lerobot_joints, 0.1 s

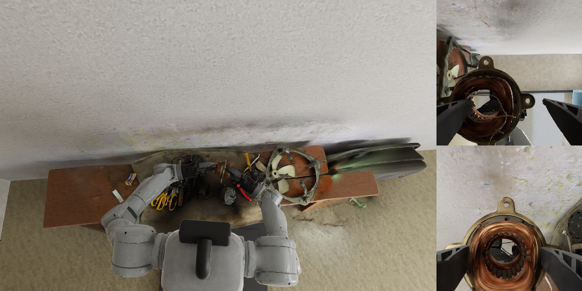R joints -99 -72 79 -68 74 41 48, 352 -63 237, 54 84 -1, -3 1 -100, 74. L joints 75 -58 -41 -64 -92 39 -49, 363 0 270, 24 -97 1, -2 0 100, 79. Camera 62 -26 1494, 32 1 -95, 8 -100 1
{"right_j1.pos": -99.3, "right_j2.pos": -71.6, "right_j3.pos": 78.9, "right_j4.pos": -68.1, "right_j5.pos": 74.0, "right_j6.pos": 41.3, "right_j7.pos": 47.7, "right_grip.pos": 94, "left_j1.pos": 75.2, "left_j2.pos": -57.9, "left_j3.pos": -41.2, "left_j4.pos": -63.6, "left_j5.pos": -91.7, "left_j6.pos": 39.0, "left_j7.pos": -48.8, "left_grip.pos": 100}

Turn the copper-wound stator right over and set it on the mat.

{"right_j1.pos": -99.2, "right_j2.pos": -72.0, "right_j3.pos": 78.7, "right_j4.pos": -68.6, "right_j5.pos": 74.4, "right_j6.pos": 41.5, "right_j7.pos": 48.6, "right_grip.pos": 42, "left_j1.pos": 75.2, "left_j2.pos": -57.4, "left_j3.pos": -40.9, "left_j4.pos": -63.2, "left_j5.pos": -91.2, "left_j6.pos": 39.4, "left_j7.pos": -47.8, "left_grip.pos": 100}
